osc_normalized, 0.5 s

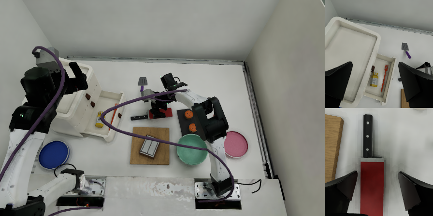R 391 1 42, -9 72 -69, 99 17 5, 80. L 341 297 377, 94 8 -33, 12 -99 11, 91. Camera -89 -42 963, 47 0 -88, 3 -100 2

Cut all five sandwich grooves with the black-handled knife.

[-0.014, 0.026, -0.043, -0.005, 0.022, 0.016, -0.76, 0.000, 0.000, 0.000, 0.000, 0.000, 0.000, -1.00]
